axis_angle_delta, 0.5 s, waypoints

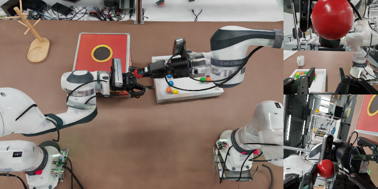R 239 -12 478, -1 99 -14, 22 -13 -97, 35. L 252 -58 377, 1 -99 -14, -100 -1 0, 52. Camera -73 23 1027, 38 -5 -92, -9 -100 2

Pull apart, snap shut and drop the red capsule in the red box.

right position: 0.1 0.2 0.1; rotation: -0.88 0.33 0.36 15.8; gripper: 0.0
left position: 0.0 6.8 2.4; rotation: 0.29 -0.95 -0.15 3.8; gripper: 5.2
